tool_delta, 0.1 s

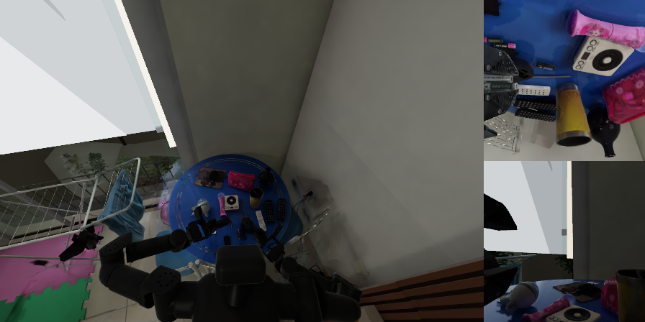R 32 1057 452, -67 3 75, 4 100 0, 48. L -59 1111 460, 65 59 48, 57 -80 20, 19. Camera 1260, 2 76 65, 100 -2 0

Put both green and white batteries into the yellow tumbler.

R496506503503502504502 L521524500470510489481
